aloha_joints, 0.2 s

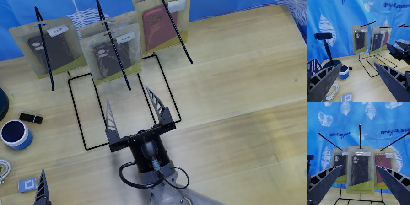R joints -88 -77 31 -83 -10 -34 -52, 402 47 199, 90 21 39, 22 -97 0, 82. L joints 159 -67 -110 -130 -28 -13 -10, 277 269 183, 96 -18 -22, -19 -98 0, 82. Camera 103 37 859, 39 -6 -92, -14 -99 0
[2.778, -1.167, -1.917, -2.269, -0.481, -0.222, -0.169, 0.99, -1.537, -1.336, 0.550, -1.441, -0.167, -0.591, -0.901, 0.99]

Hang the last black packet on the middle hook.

[2.778, -1.167, -1.917, -2.269, -0.481, -0.222, -0.169, 1.00, -1.551, -1.316, 0.543, -1.451, -0.163, -0.605, -0.895, 1.00]
